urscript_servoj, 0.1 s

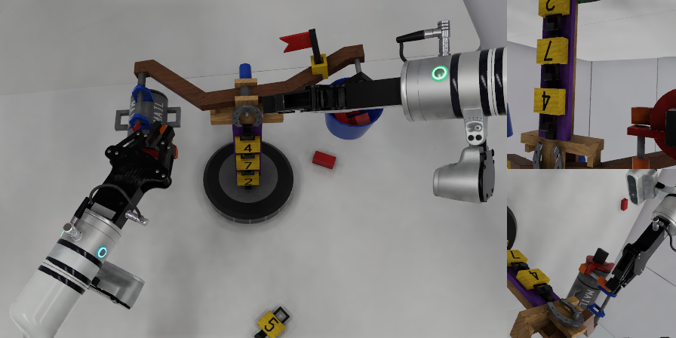R joints 27 77 -87 -94 104 68 -172, 397 -95 360, 33 81 -48, -41 58 70, 27. L joints 8 -128 106 82 52 28 -237, 442 55 253, 84 -54 0, 54 84 -2, 12. Camera 93 -28 799, 46 -5 -89, -11 -99 0
servoj([0.4713, 1.3483, -1.5230, -1.6406, 1.8181, 1.1951, -2.9964]) # right
rq_move(150) # right
servoj([0.1370, -2.2273, 1.8487, 1.4344, 0.9093, 0.4883, -4.1297]) # left
rq_move(207) # left

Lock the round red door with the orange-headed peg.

rq_move(153) # right
servoj([0.1347, -2.2282, 1.8481, 1.4302, 0.9093, 0.4885, -4.1286]) # left
rq_move(255) # left
